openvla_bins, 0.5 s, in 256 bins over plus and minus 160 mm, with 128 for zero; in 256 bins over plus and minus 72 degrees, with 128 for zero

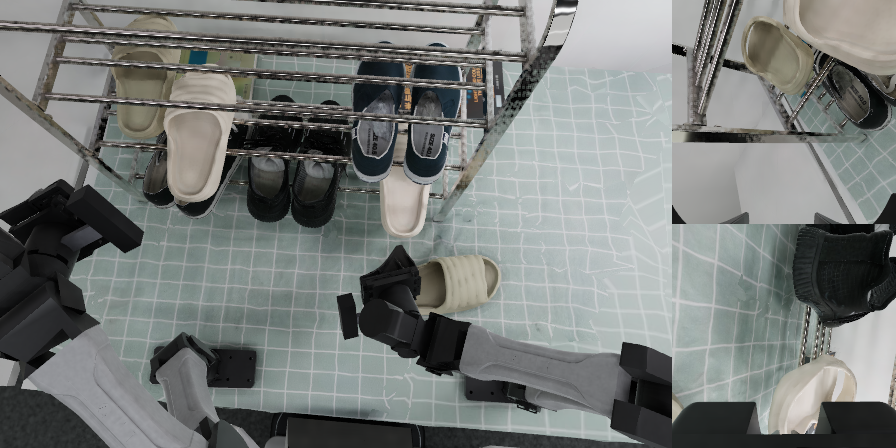R 120 52 818, -23 -66 72, -9 -72 -69, 10. L -406 -22 637, -15 -66 74, 44 63 65, 54. Camera 915, 0 -30 -96

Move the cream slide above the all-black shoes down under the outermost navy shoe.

125 100 138 128 129 125 36 128 128 128 128 128 128 187
